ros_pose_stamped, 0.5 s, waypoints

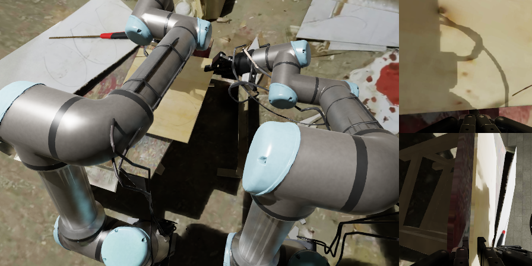R 585 83 503, 7 87 -49, 4 49 87, 15. L 670 227 471, 0 0 -100, 21 98 0, 0. Camera 74 -3 1333, 32 10 -94, 12 -99 -7
right_pose: {position: {x: 0.5852, y: 0.0831, z: 0.5029}, orientation: {x: 0.035, y: 0.862, z: 0.506, w: 0.019}}
right_gripper: {position: 0.0153}
left_pose: {position: {x: 0.6701, y: 0.2268, z: 0.4713}, orientation: {x: 0.105, y: 0.994, z: -0.001, w: 0.000}}
left_gripper: {position: 0.0000}

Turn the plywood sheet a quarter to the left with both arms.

right_pose: {position: {x: 0.6006, y: 0.1035, z: 0.5008}, orientation: {x: -0.011, y: 0.862, z: 0.507, w: -0.008}}
right_gripper: {position: 0.0002}
left_pose: {position: {x: 0.6496, y: 0.2616, z: 0.4702}, orientation: {x: 0.001, y: 1.000, z: -0.002, w: -0.003}}
